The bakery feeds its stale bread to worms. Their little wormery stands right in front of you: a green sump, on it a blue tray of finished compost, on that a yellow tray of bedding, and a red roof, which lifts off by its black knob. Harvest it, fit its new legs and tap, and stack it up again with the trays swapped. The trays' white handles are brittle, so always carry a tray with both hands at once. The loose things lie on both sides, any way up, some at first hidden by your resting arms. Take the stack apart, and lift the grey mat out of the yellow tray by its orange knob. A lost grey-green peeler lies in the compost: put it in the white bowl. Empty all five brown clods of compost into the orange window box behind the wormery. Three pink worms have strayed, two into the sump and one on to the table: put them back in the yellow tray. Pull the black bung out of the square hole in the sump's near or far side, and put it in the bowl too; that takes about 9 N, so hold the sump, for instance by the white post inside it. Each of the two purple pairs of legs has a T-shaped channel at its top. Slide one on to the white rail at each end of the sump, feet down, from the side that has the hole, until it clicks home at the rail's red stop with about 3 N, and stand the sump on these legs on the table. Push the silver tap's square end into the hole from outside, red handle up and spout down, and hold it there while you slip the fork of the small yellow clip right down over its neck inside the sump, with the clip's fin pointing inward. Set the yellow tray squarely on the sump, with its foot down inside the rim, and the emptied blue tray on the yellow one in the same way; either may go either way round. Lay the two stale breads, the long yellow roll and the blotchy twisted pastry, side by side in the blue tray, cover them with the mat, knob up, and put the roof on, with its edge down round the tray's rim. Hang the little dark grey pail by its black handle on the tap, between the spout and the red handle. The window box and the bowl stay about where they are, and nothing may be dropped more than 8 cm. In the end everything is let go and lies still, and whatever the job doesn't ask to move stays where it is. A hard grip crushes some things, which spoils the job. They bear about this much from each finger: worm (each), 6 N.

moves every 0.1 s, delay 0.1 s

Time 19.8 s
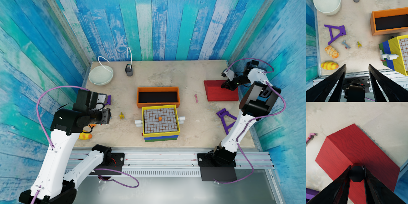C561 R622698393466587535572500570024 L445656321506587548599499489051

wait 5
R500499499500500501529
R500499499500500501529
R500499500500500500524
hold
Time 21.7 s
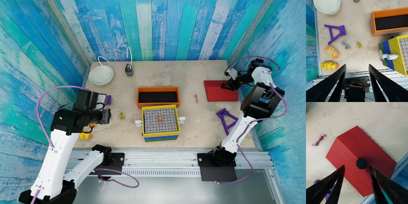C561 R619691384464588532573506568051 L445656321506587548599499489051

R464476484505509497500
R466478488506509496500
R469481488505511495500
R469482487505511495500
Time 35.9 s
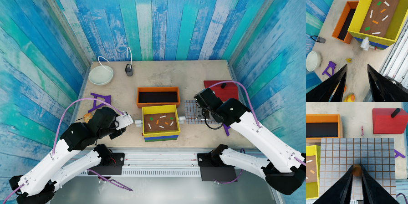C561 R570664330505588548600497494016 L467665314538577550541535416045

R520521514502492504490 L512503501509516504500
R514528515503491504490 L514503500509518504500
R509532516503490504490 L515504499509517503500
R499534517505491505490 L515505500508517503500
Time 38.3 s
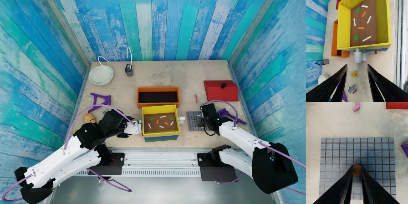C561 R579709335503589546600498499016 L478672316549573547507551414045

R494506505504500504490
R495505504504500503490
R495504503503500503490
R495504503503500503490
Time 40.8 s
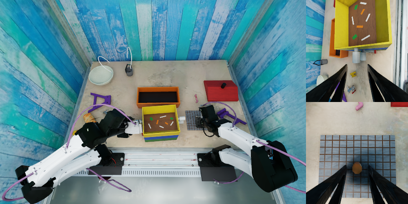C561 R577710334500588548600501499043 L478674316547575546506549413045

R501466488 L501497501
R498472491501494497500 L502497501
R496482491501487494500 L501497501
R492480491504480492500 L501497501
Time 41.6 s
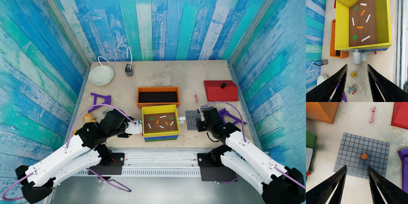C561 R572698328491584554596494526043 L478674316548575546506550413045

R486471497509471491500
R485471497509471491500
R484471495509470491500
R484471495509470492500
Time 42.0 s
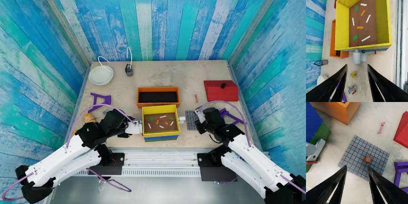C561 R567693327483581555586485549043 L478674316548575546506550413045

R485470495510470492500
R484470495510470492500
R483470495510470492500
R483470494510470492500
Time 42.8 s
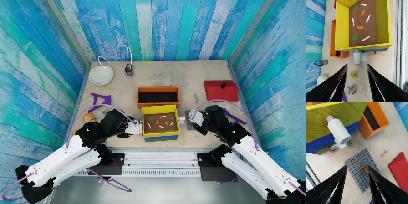C561 R559682323464578551547467582043 L478674316548575546506550413045

R483470492511469493500
R483469492511469494500
R483472491510469493500
R483476492509469493500
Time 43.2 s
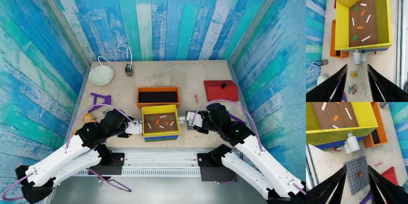C561 R554676322456576547521458588043 L478674316548575546506550413045

R483480493509470493500
R487484494508477495500
R489488496506484497500
R491491499505490499500
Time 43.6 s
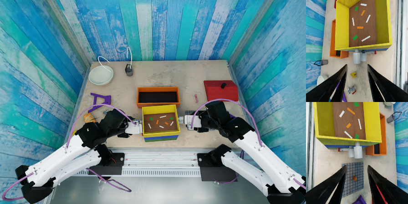C561 R550674320451577541499453588043 L478674316548575546506550413045

R491492502504494500500
R492492503504496501500
R492492506504497502500
R492493509505498502500
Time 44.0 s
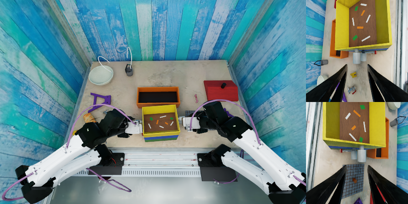C561 R548675319450578538495454588043 L478674316548575546506550413045

R493494509505499502500
R494494508505499502500
R496493507505499502500
R497492507504500502500
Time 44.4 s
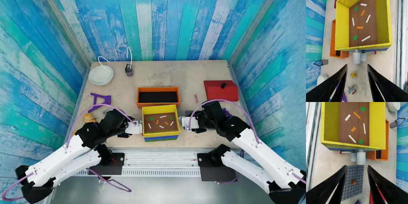C561 R547675320449578538494453588043 L478674316548575546506550413044

R498492506504500502500
R498493506504500502500
R498493505503500501500
R499495504
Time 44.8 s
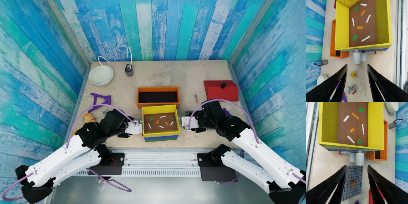C561 R546675321449576539494452587043 L478674316548575546506550413044

R500496503
R500496502
R500496502
R500496502
R500496502
R500496502
R500497501
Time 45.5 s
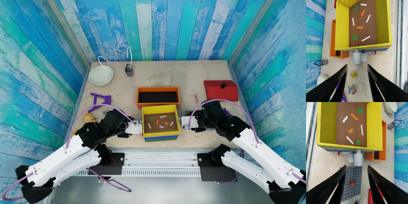C561 R546674321448576540494451587043 L478674316548575546506550413044

hold
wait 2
R497506504 L505506504
R494510507 L508510508
R492514509 L510513510
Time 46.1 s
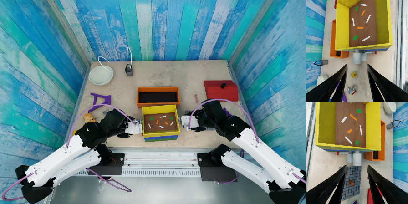C561 R546674323448575540495450586043 L479673317549574547507550414044

R493515507500500500500 L509516509
R493517504 L507515507
R494517501 L506512507
R494516500 L506512507501500500500
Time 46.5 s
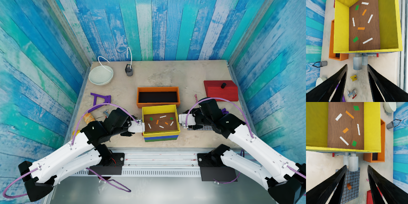C561 R544676325449575541494449586043 L482676319549574546507550414044

R494517500 L505513506
R496516499 L504512505
R496516498 L503511505
R497515498498500501500 L503510505
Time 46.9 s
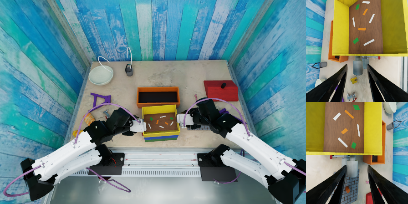C561 R542678327448575541494448585043 L483678320549574547507550414044

R498515498 L502510503
R499514497 L500509502
R499512496497501500500 L499508501
R500511495497501500500 L499508501
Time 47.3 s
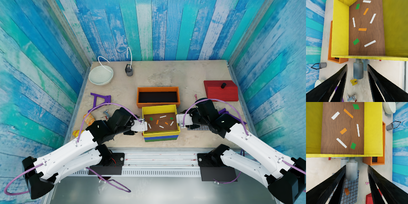C561 R542679327448574542494448585043 L484679321549574547507550414044

R500511495496501500500 L499508501
R500511495496501500500 L499508501
R500510495497501500500 L498507500
R500507496 L499504500
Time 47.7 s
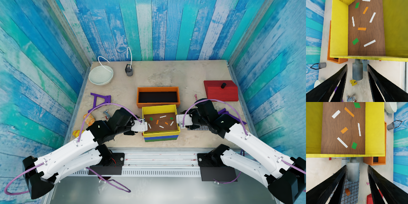C561 R542681327448575541494449586043 L484681321548574546507550413044

R500503498
hold
hold
R500499500500500500460 L500501500500500500460
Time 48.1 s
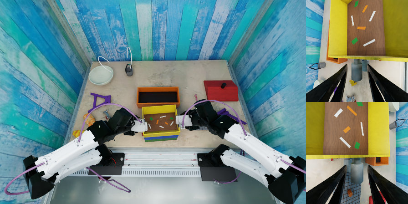C561 R541682326448576540494450586043 L484681321548574546507550413044

R500499500500500500460 L499501500500500500460
R500499500500500500478 L499501500500500500478
R500499500500500500479 L499501500500500500480
R500499500500500500479 L499501500500500500479
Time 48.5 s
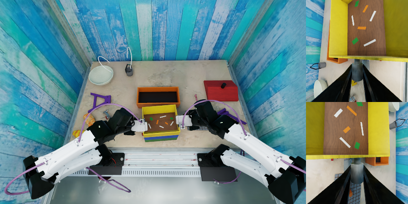C561 R541682326448576540495450587022 L484681321548574547507550414022

L499501500500500500479
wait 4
R500498500 L499499500
R500496500 L499497500
R500492500 L499493500
R500488500 L499489499
R501477510 L499479510
R501468520 L499468520
R499464531 L500463532
R500468537 L501464539
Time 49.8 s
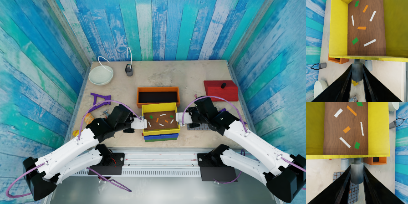C561 R541676331450577540494451587022 L484676326549574546507549413022

R500475533 L501472534
R499481535501499501490 L500478536502501501490
R499483538 L501480539
R500485538502499502490 L501482539503502501490
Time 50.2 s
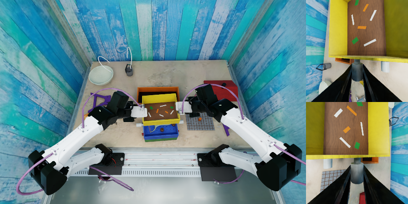C561 R541672342450578539495453588022 L484672338549575544507547412022

R501486541503499502490 L503483543504502500490
R501486544504499502490 L503483546505502500490
R501486543505499502490 L503483544506502500490
R501486545505499502490 L503483546506502500490
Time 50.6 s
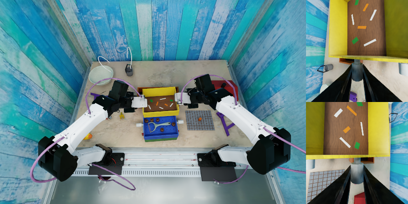C561 R542672353451579538495455589022 L484672350549576542506545411022

R501486546506499502490 L503482548506502500490
R501485545506499502490 L503482547506502501490
R501486546506499502490 L503482548506502500490
R501486547506499502490 L503483548506501500490
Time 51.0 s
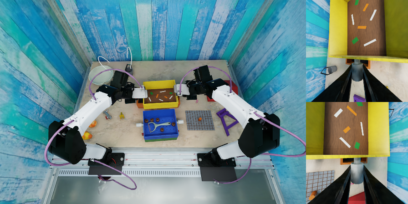C561 R542671365451578538496454589022 L484672362550576542505546411022

R501487545505499502490 L503484545506501500490
R502488545505499502490 L503485546505501500490
R502489546504499502490 L504485547505501500490
R503489542503499502490 L504486545504501500490
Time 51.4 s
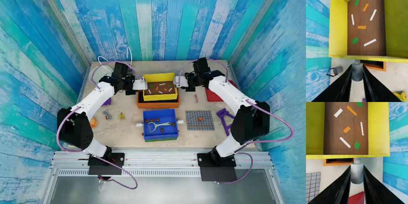C561 R542670379451577541497451587022 L484670376549575544504548413022

R503491541 L504488544503501500490
R503493540 L504490543
R502494536500499502490 L504490539
R502497536 L503493539501502501490
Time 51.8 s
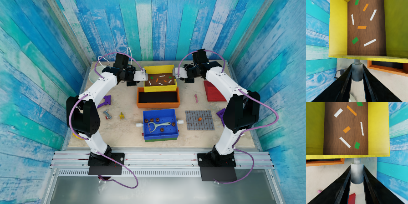C561 R542669394452576543497449586022 L484670391550573546504551414022

R502500535 L503496539
R502500533499500502490 L504496536
R502508532 L504504535
R502514531498499502490 L504510534
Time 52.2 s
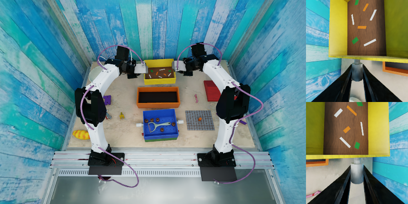C561 R542670406452575545498448585022 L485671404550573546503552414022

R502515529498499502490 L504511531
R502523526498499502490 L504519528
R502529521498499502490 L504525523499501500490
R502527518 L504523521
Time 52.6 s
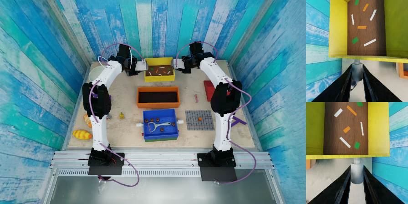C561 R542678414452576543499450587022 L485678412550574544503550413022

R502530519 L504526522
R501530522503500502490 L504526525504501500490
R501525522505500502490 L504521525506501501490
R502525521505500502490 L504521525506501501490
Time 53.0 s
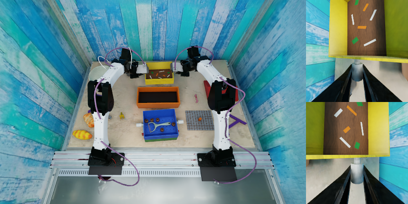C561 R542690417452578540499454589022 L485690416551576541502546411022

R502523519505500502490 L505519523506501501490
R502521518505500502490 L505517522506501501490
R502515514504499502490 L505510518505501501490
R502511512504499502490 L505506515505501501490
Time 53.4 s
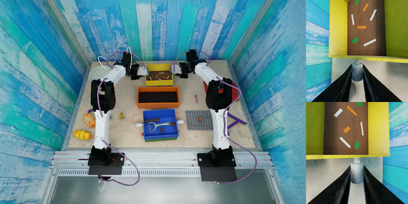C561 R542698420453578541499453588022 L485698419551575541502547412022

R502509509504499502490 L505504512505501501490
R502508508504499502490 L504503511505501501490
R502510507503499502490 L504506510504501501490
R502512506502499502490 L504508508503501500490
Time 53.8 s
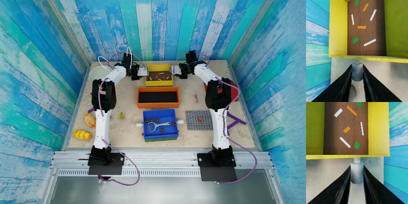C561 R542700421453577543500451587022 L485700420551575542501549413022

R502514505 L505510507
R502513504 L505509506
R502514503 L505510506
R502515503 L504511505
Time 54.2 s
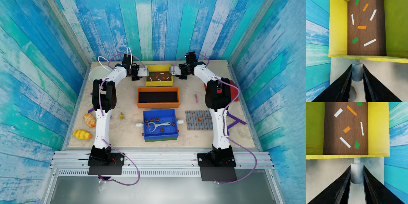C561 R542701422453577543500451587022 L485701421551575543501549413022

R502515503 L504511505
R502513503 L504510505
R502510503 L504507505
R502508503 L504505505
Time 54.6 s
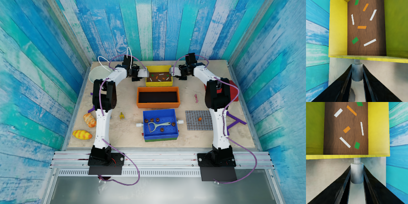C561 R542703422453577543500451587022 L485703421551575543501549413022

R502507503 L504504504
R502507503 L504504504
R502506502 L504503504
R502504501 L504500503
